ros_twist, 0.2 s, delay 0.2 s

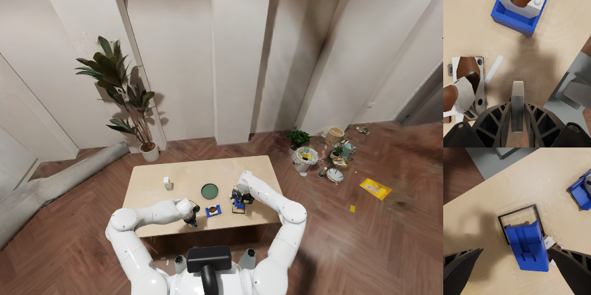R 485 -208 126, 0 0 -100, 44 90 0, 79. L 395 130 57, 8 -12 -99, -83 -56 0, 14. Camera -78 -30 1257, 68 -5 -73, -7 -100 0

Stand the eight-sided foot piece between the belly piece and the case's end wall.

right_twist: {linear: {x: 0.000, y: 0.000, z: 0.000}, angular: {x: 0.00, y: 0.00, z: 0.00}}
right_gripper: {position: 0.079}
left_twist: {linear: {x: 0.024, y: -0.036, z: 0.014}, angular: {x: 0.10, y: -0.01, z: -0.69}}
left_gripper: {position: 0.000}
